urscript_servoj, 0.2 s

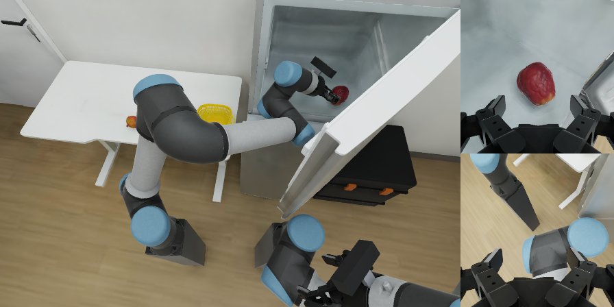R joints -120 -169 109 -58 -90 18, -125 -197 541, 23 40 -89, 69 -71 -14, 85. L joints -238 -63 90 -170 -97 -5, 511 -374 420, 31 -73 -60, -86 -48 14, 84. Camera -140 -18 1116, 47 2 -88, 4 -100 -1
servoj([-2.0986, -2.9514, 1.9047, -1.0068, -1.5701, 0.3081]) # right
rq_move(0) # right
servoj([-4.1546, -1.0920, 1.5675, -2.9654, -1.6964, -0.0851]) # left
rq_move(2) # left

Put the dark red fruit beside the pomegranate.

servoj([-4.1566, -1.0694, 1.5526, -2.9811, -1.6895, -0.0936]) # left
rq_move(1) # left
